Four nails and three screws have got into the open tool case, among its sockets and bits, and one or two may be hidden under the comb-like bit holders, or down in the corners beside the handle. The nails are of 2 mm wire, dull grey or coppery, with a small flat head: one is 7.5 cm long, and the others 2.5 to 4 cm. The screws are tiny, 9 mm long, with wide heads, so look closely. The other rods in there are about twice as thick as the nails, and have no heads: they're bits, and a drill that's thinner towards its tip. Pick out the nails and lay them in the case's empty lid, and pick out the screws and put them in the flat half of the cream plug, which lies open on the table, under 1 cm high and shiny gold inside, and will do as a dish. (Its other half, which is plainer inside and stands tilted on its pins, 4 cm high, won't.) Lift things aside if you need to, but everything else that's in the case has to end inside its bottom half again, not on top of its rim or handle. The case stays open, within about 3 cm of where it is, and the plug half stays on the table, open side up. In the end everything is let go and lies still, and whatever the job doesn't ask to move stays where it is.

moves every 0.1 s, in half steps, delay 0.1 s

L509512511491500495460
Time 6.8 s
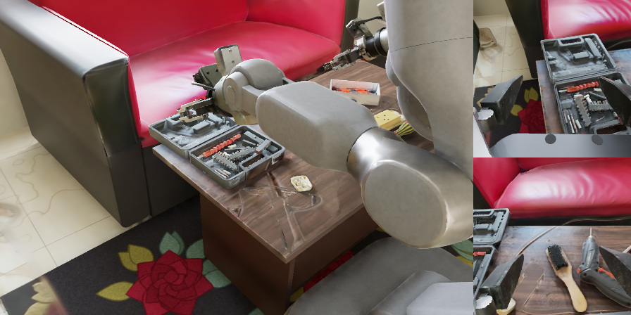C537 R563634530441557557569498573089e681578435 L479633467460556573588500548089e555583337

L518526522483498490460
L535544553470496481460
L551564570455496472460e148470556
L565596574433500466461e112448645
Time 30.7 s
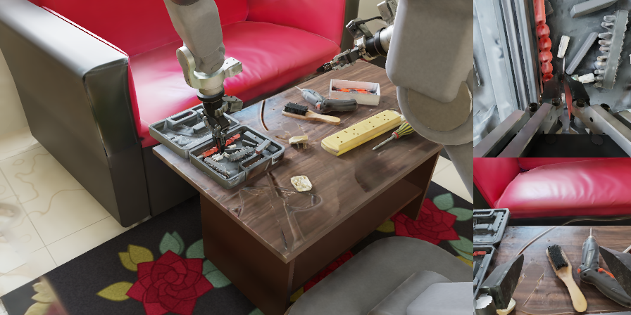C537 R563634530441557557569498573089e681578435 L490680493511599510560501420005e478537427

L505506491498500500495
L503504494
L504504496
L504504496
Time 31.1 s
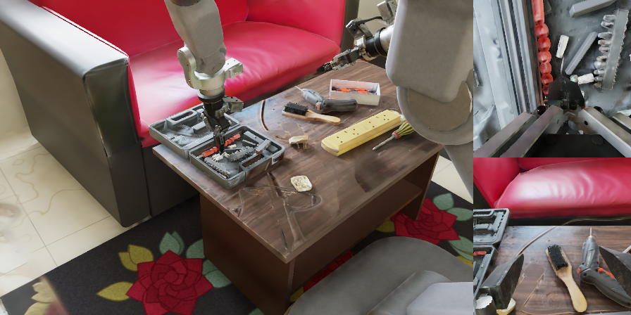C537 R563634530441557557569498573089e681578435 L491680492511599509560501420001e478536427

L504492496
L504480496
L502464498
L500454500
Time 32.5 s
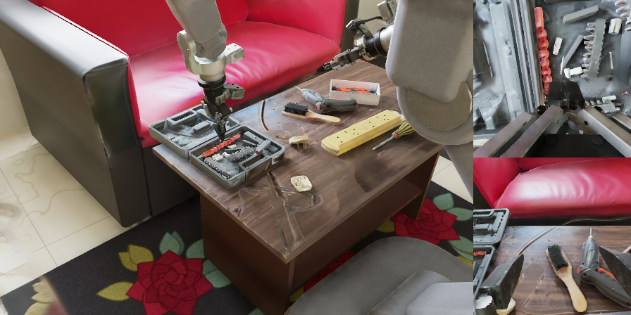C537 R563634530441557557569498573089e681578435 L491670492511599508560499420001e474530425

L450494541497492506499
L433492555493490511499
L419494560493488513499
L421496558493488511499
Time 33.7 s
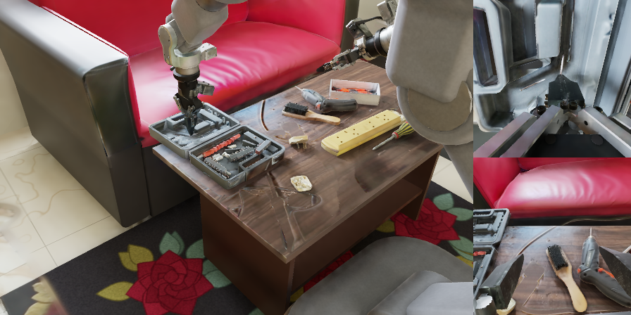C537 R563634530441557557569498573089e681578435 L468679508500600501569501428003e499549442

L504504502500498498507
L506504501
L506504501
L506502501
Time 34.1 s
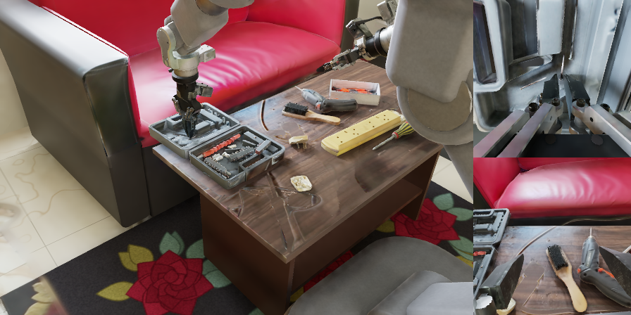C537 R563634530441557557569498573089e681578435 L468679508500600501570501428010e500551441

L504502502
hold
hold
hold
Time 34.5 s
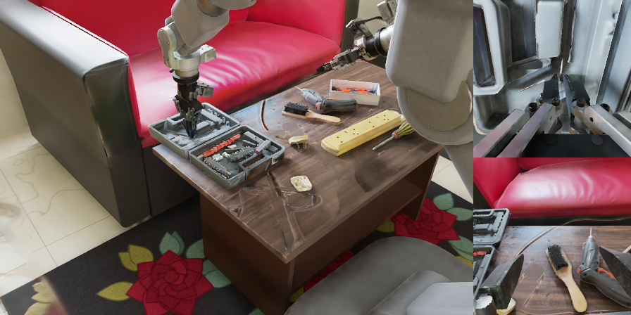C537 R563634530441557557569498573089e681578435 L468679509501600501570500428010e499551441

hold
L500480500
L500462500
L504442500502496500500
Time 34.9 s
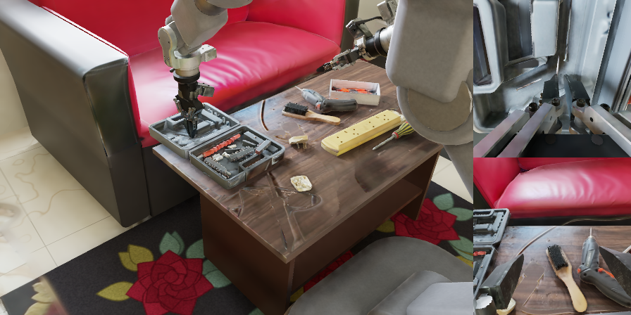C537 R563634530441557557569498573089e681578435 L468676508501600500570499429010e495548438

L518438494
L544458480502498500500
L562478472502498500500
L587492448500496496500
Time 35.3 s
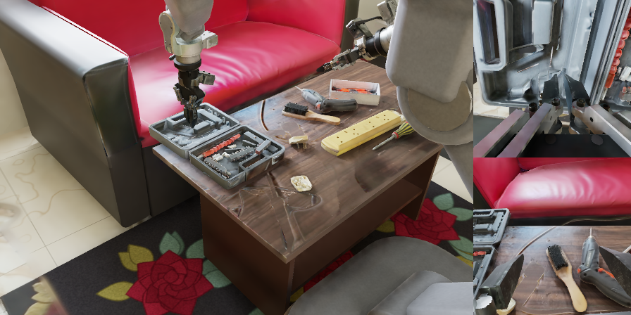C537 R563634530441557557569498573089e681578435 L471668504499600501573501432010e483540431

L596494437502494498500
L608496430502494498500e465458471
L619498424500496496500
L585496424496500502500
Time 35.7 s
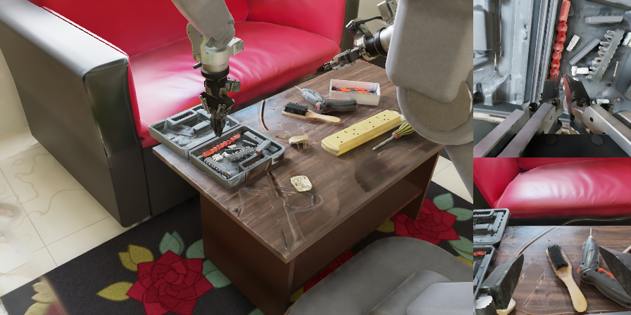C537 R563634530441557557569498573089e681578435 L494668490502600502579500438010e475534424

L566496431498500504500
L550512451498500502500
L541528464498500500500e512500517
L518540482e518508524
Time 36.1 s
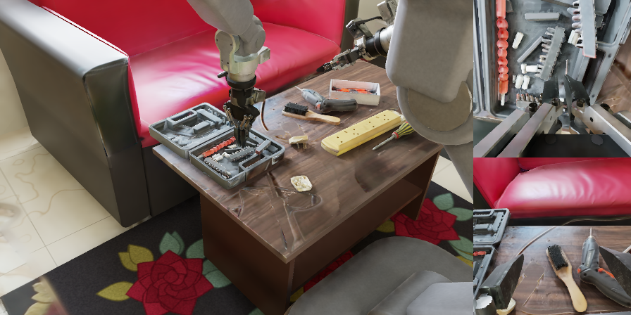C537 R563634530441557557569498573089e681578435 L506670480501600501580500440010e475528427

L503542490
L492526499
L494510499
hold
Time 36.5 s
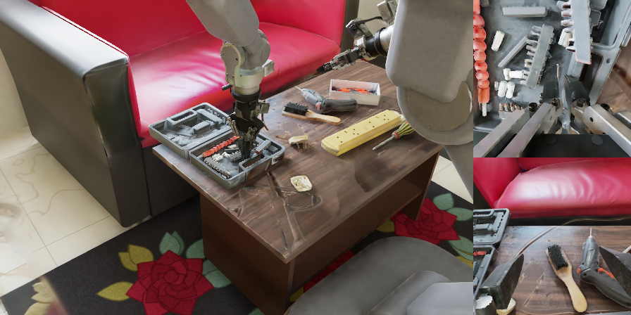C537 R563634530441557557569498573089e681578435 L507676479501600500580499440010e477531430

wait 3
L498510502500498500500
L498520504500496502500
L500520502
L502516502e516494523
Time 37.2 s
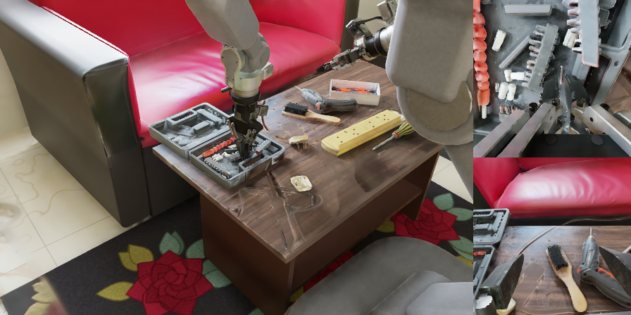C537 R563634530441557557569498573089e681578435 L506678479500600501580501441010e478532430

L500510502e515486527
L494506501
L494506499
L498508500
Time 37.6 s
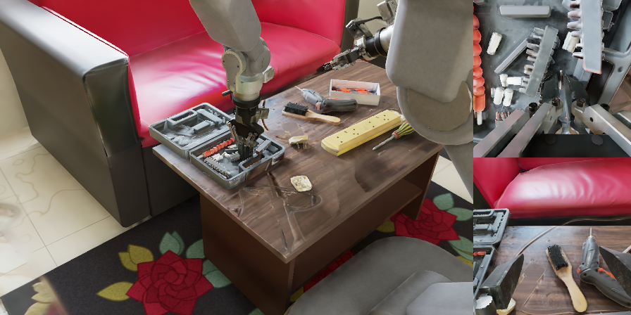C537 R563634530441557557569498573089e681578435 L506680480500600501581500441009e481531434

L500508498500500500490
L500506496500500500491e505494510
L503504494e505494510
L503504494
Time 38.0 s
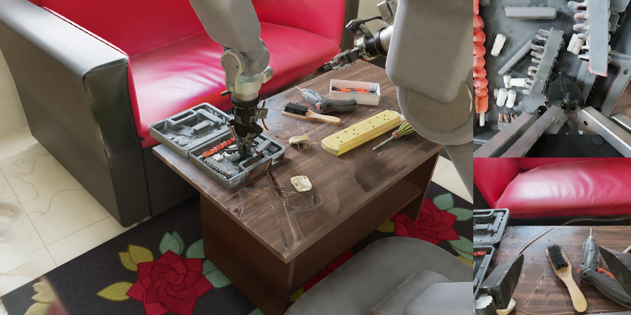C537 R563634530441557557569498573089e681578435 L506680480500600501581501441001e481531435

L503504494
L503504494
L503492492
L503480492
L500462496
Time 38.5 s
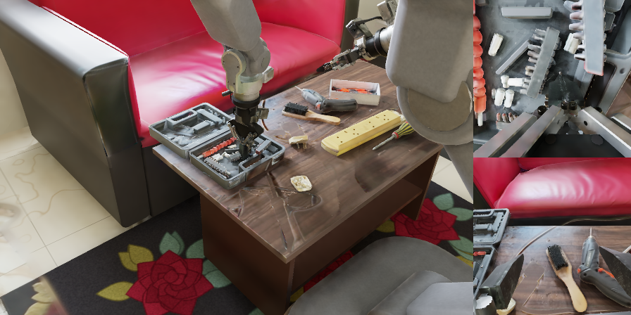C537 R563634530441557557569498573089e681578435 L506679479500600501581500441001e481529435

L496452502
L500456504e495454507
L502464504e499456512
L498480500
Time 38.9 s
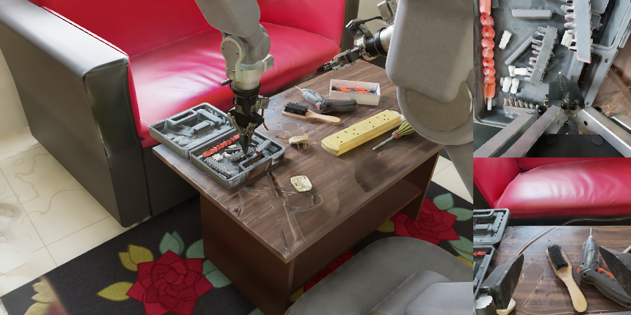C537 R563634530441557557569498573089e681578435 L506672479500600501581500441001e479523435

L498492500
L500500498
L500500500
hold
L487498511
L474498523502500500500
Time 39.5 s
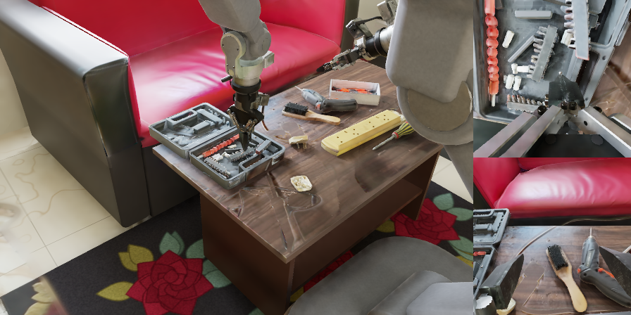C537 R563634530441557557569498573089e681578435 L506670479501600500581500441001e480521436

L440496550506502503500
L418496566507502505500
L397494580509500507500
L392492587509500507500
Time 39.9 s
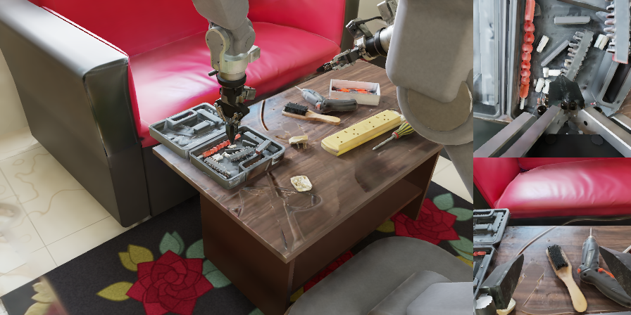C537 R563634530441557557569498573089e681578435 L495670489499600504580503440001e481521438

L391494583507500507500
L395496580507500505500e515540507
L412502565507500505500e512546499
L433506555508498503500
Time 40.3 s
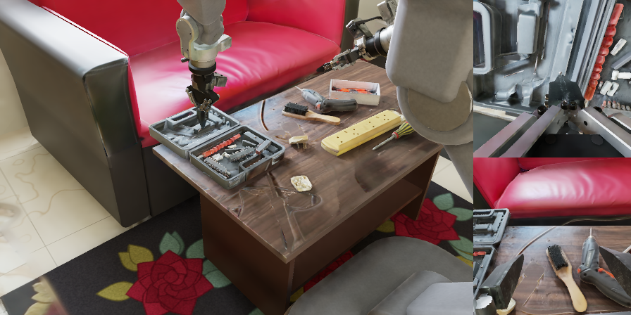C537 R563634530441557557569498573089e681578435 L473668507495599509578510439001e485526441

L463528534
L476546520
L486556501
L492550497e527564493
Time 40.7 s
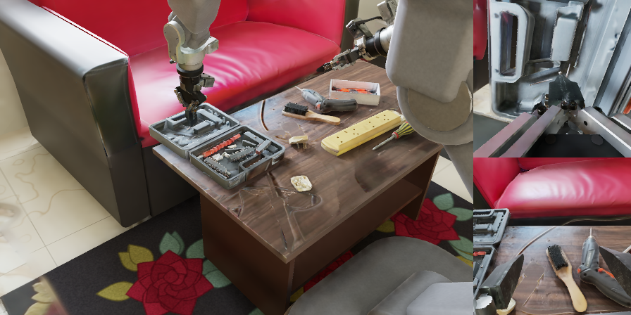C537 R563634530441557557569498573089e681578435 L468674512495599512578511438001e489534442

L494530497500498502514e511542489
L502512500500496498510
L500502500500498498507
hold
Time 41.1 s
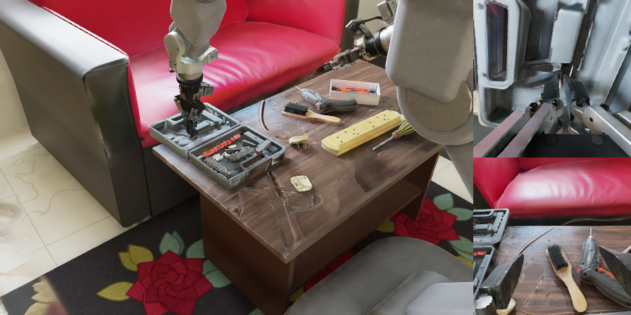C537 R563634530441557557569498573089e681578435 L467679512494599511578511439009e492542441

L504504498
L502504498
hold
hold
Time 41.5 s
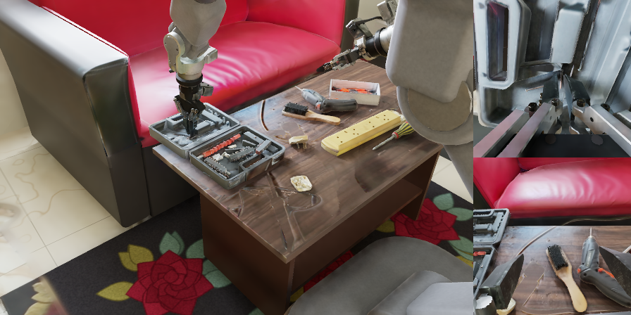C537 R563634530441557557569498573089e681578435 L467679512494599511578511439010e492542441

hold
hold
L500480500
L500458500
L512442499498496500528
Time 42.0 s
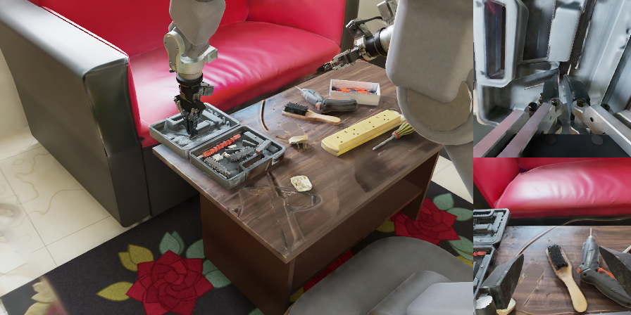C537 R563634530441557557569498573089e681578435 L468677511495599511578511439010e491540440

L527440493498494498528
L561464482498496496521e466464479
L574484471496496496507e472482477
L613498459495496492500
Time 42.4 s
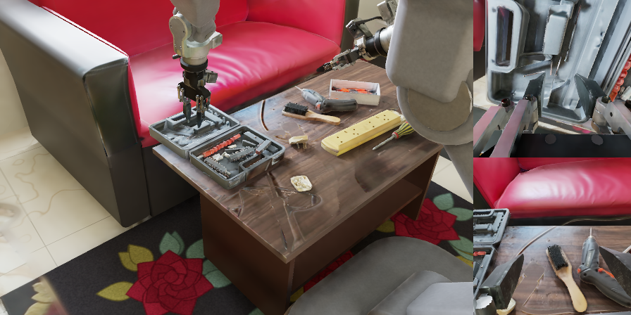C537 R563634530441557557569498573089e681578435 L475668507494600508582509443037e483530437

L626498456495494492500
L636498447493494493500
L636500447493494495500
L629502446493496495500
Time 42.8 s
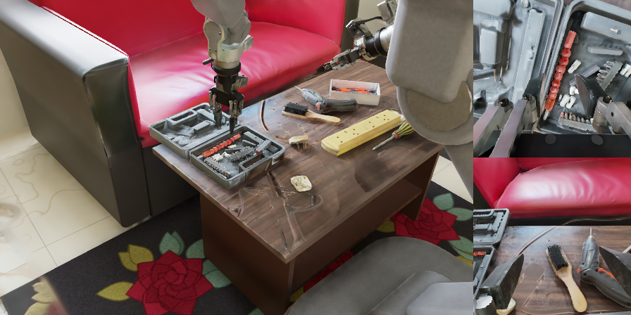C537 R563634530441557557569498573089e681578435 L497668499498600505585504448037e481530435

L610500447494500497500
L573500461496498498500
L548500473e516482523
L519498486e512484519
